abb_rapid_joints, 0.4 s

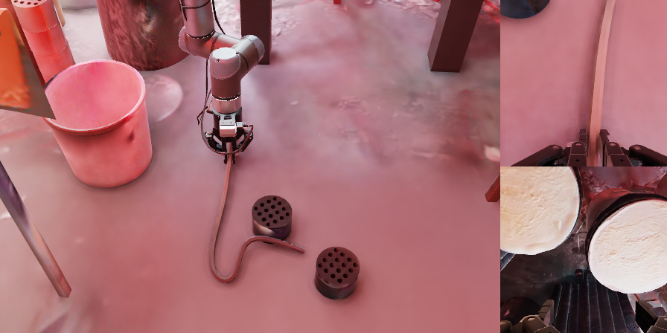R joints 44 -126 111 -95 -71 -41, 373 -379 1159, 46 -1 -89, 3 100 0, 88. L joints 247 35 59 -193 -86 -209, -481 341 31, -17 -1 -99, -11 99 1, 16. Camera -1491 173 1205, 64 7 -76, 9 -100 -2
T_ROB_R: MoveAbsJ [43.8,-125.8,110.5,-94.8,-71.1,-41.5], vmax, fine, tool0;
T_ROB_R: g_MoveTo 87.6;
T_ROB_L: MoveAbsJ [247.0,35.1,59.0,-192.9,-85.6,-208.7], vmax, fine, tool0;
T_ROB_L: g_MoveTo 16.3;

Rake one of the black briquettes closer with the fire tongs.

T_ROB_L: MoveAbsJ [245.1,36.1,63.4,-197.6,-85.5,-210.6], vmax, fine, tool0;
T_ROB_L: g_MoveTo 0.3;
